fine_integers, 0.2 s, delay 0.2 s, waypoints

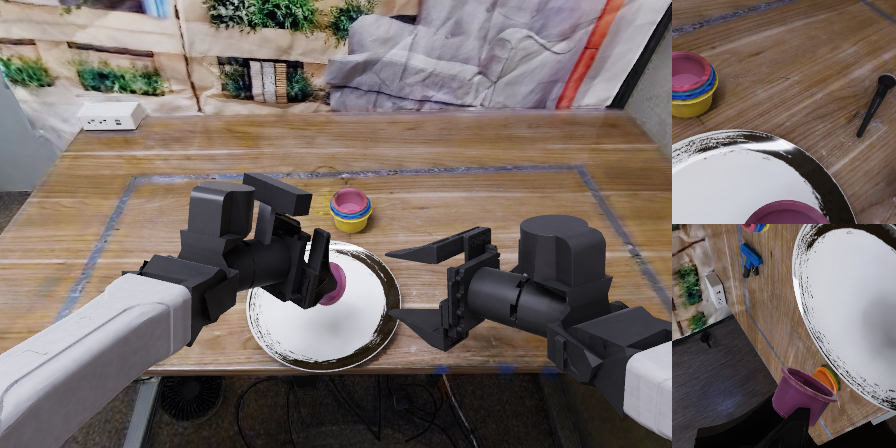R 312 -37 196, 62 65 -44, -54 -6 -84, 74. L 367 67 139, 58 -63 -51, -65 -74 18, 49. Camera 4 36 626, 70 0 -72, -2 -100 -2
31237,-3651,19605,-17293,10797,-2602,7400,36726,6695,13876,22625,-7240,11708,4917

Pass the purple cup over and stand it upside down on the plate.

28784,-3481,20126,-17731,10181,-2208,7400,39150,7679,12847,24919,-6777,10718,4054
